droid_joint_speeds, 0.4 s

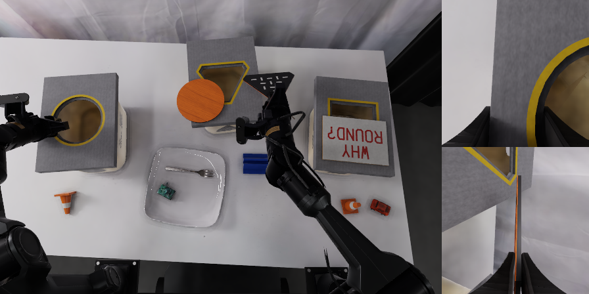R joints 28 99 -75 -68 33 -10, 460 -110 249, 89 -1 -46, 46 5 89, 5. L joints 30 102 -77 -22 42 37, 406 491 160, 52 8 -85, 14 -99 0, 41. Camera 148 3 859, 29 2 -96, 4 -100 -1

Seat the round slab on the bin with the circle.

[0.00, 0.00, 0.00, 0.00, 0.00, 0.00, 1.00, 0.01, 0.00, -0.01, -0.02, 0.01, 0.01, 1.00]
